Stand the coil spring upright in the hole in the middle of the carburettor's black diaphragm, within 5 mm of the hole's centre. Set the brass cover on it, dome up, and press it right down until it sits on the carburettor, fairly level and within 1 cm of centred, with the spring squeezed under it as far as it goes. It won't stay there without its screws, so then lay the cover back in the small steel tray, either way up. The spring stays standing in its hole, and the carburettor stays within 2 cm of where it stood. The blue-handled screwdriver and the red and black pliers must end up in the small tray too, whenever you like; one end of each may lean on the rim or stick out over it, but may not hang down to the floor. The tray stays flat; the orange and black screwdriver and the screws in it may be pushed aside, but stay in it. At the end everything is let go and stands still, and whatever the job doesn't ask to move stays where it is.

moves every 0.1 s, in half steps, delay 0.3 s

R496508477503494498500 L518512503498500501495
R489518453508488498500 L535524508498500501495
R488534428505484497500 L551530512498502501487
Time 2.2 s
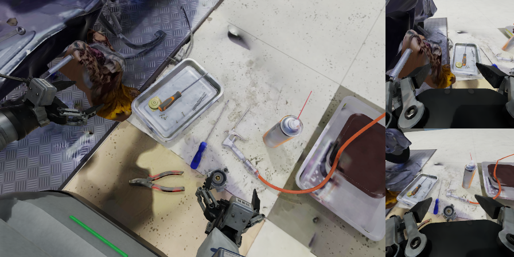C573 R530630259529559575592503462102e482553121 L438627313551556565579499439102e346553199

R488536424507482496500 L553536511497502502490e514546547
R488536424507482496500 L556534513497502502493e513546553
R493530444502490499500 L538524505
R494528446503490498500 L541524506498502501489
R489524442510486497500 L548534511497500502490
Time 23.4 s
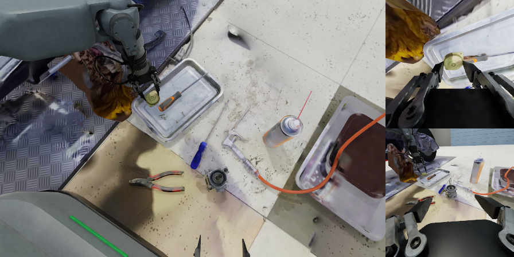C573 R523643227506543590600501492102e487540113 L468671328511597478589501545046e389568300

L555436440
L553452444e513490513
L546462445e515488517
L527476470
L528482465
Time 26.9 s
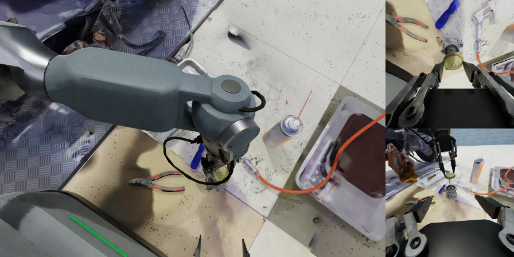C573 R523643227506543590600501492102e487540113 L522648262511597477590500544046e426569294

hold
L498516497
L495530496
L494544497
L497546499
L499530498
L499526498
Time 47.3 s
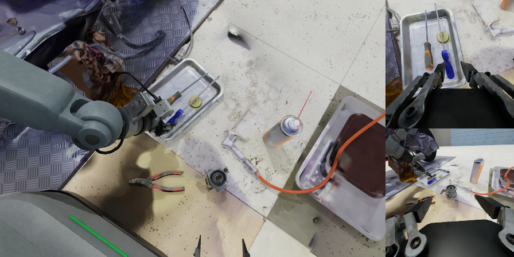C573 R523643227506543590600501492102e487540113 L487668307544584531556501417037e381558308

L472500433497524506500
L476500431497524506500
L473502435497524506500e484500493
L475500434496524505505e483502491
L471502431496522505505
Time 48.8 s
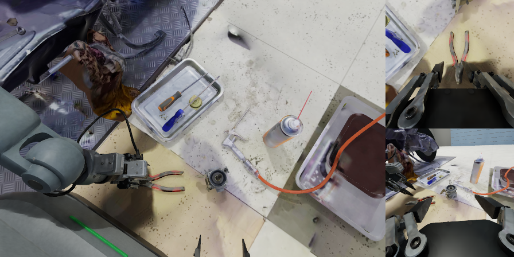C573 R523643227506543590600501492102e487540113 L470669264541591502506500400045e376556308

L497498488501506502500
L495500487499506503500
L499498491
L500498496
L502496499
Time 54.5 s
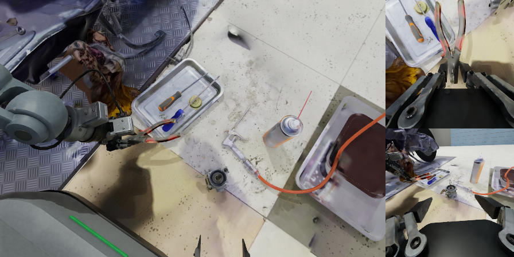C573 R523643227506543590600501492102e487540113 L460664292539592509526498404027e364542312

L526500580502486499490
L517502557503490501490
L519504552502492499490
L523506559500488500490
L525506578503486501490
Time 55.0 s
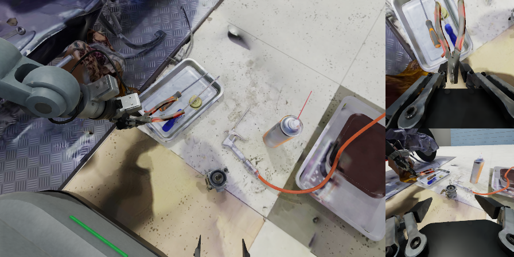C573 R523643227506543590600501492102e487540113 L464663307537592513536499407027e365541314

L519502556502492499490
L517504553500490500490
L520506562500486500490
L529504578502486499490
L519502556502490499490
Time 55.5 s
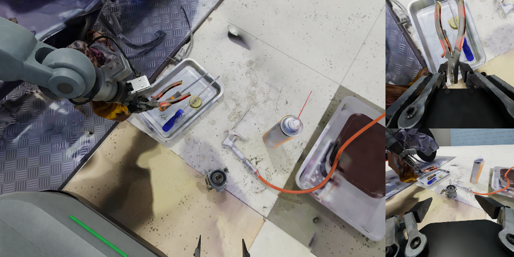C573 R523643227506543590600501492102e487540113 L469664320536592516544499410027e370542315

L517512553503490501490
L520522558500486500490
L524524569500484500490
L511516549501490502490
L505532527
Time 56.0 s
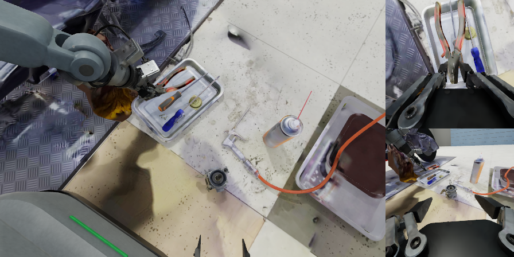C573 R523643227506543590600501492102e487540113 L474666334534592520553498415027e375544316

L504548514
L500554512
L492546510
L494536506
L495530503
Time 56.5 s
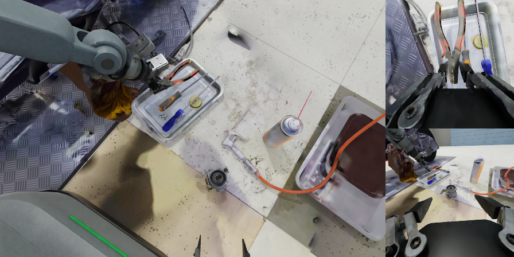C573 R523643227506543590600501492102e487540113 L478674342534592522558498418027e383548316

L496526500
L496520500
L497516499
L497518499
L497518499
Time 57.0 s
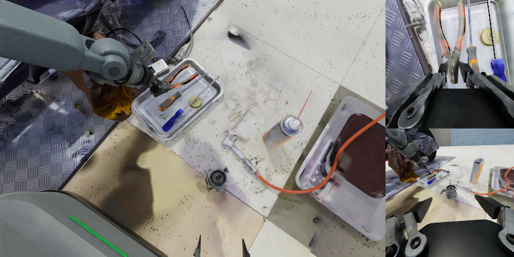C573 R523643227506543590600501492102e487540113 L478681343533592522558499418027e387552314

L496518500
L497512499500500500514
L497508499500500500507
L497504499500500500505
L496504498
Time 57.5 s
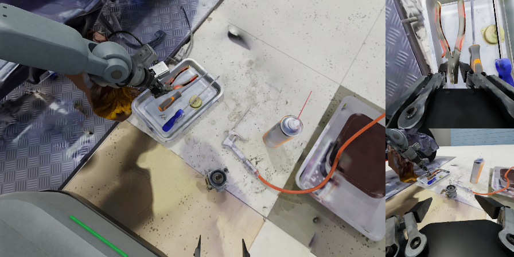C573 R523643227506543590600501492102e487540113 L478684344533592522558499419027e388553314

L496504498
L496504498
L496504498
L496504498
L496504498
L496504498
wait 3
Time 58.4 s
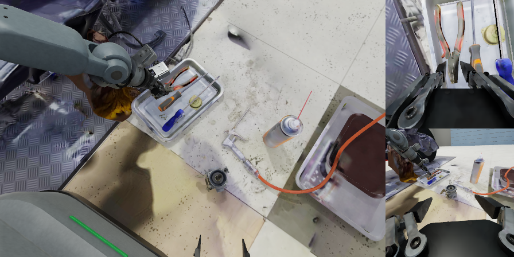C573 R523643227506543590600501492102e487540113 L478685344533592522558499419033e388553313

hold
L500480500
L500460500
L500428500
L501408497
L498402489
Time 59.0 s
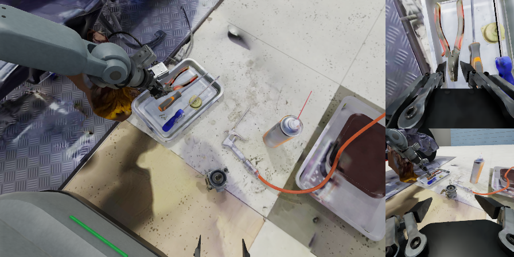C573 R523643227506543590600501492102e487540113 L477683343533592522558499418033e387552314

L495404484
L495422484
L498438489
L500466493
L502486499
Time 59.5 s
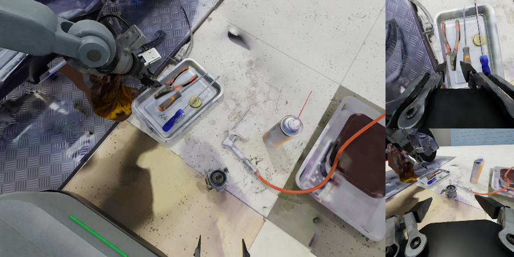C573 R523643227506543590600501492102e487540113 L473663342532592522558499419033e376543317

L503496501
L501496502
L501496502
L501496502
L501496502
L501496502
L501496502
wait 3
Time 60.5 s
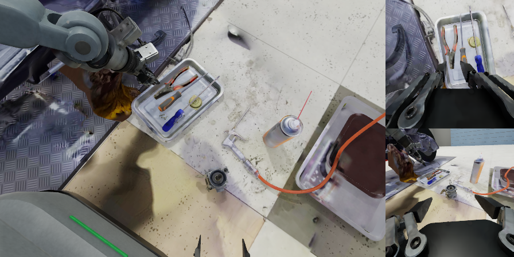C573 R523643227506543590600501492102e487540113 L473658340533592522558499418033e373540317

hold
hold
hold
hold
hold
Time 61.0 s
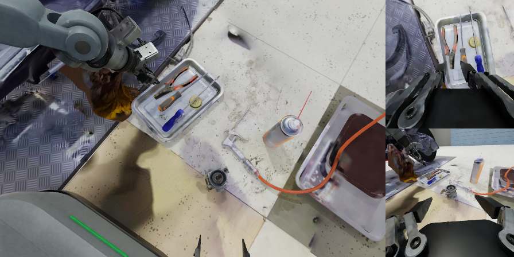C573 R523643227506543590600501492102e487540113 L473658340533592522558499419033e372540317

hold
hold
hold
hold
hold
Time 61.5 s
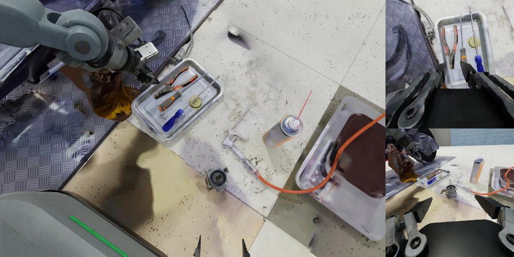C573 R523643227506543590600501492102e487540113 L473658340533592522558499419033e372540317

hold
hold
hold
hold
hold
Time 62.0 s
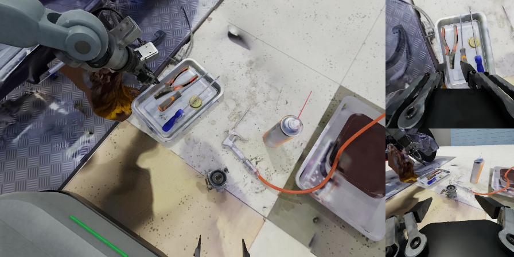C573 R523643227506543590600501492102e487540113 L473657340533592522558499419033e372540317

done
